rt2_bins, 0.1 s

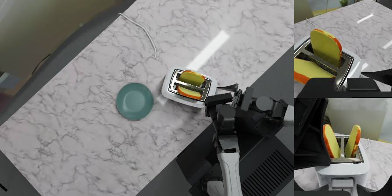R 285 -76 139, 87 46 -19, 47 -88 0, 60. L 301 -27 181, 66 -44 -61, -55 -83 0, 0. Camera 433 193 1320, 5 -3 -100, -70 -72 -1

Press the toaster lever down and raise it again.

0 128 128 128 128 128 128 57 128 128 128 128 128 128 255
